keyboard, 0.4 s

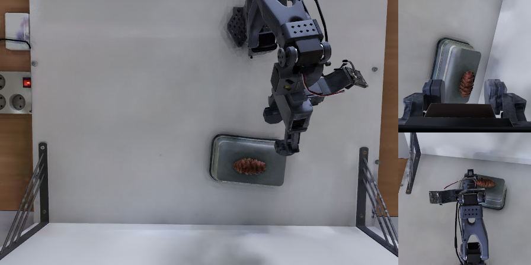R 148 569 -41, 5 80 -60, 17 -60 -79, 53. Camera 728, 1 100 -7, 100 -1 0

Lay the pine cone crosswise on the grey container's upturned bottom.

esc
